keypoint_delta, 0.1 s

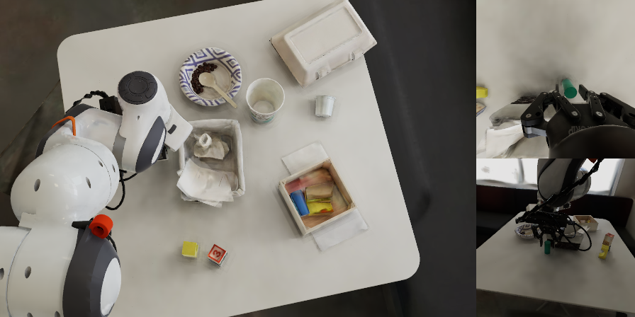R -178 1265 360, -1 100 0, -16 0 99, 54. Camera 1311, 0 97 24, 100 0 0

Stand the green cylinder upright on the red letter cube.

R499502501502499504504500495
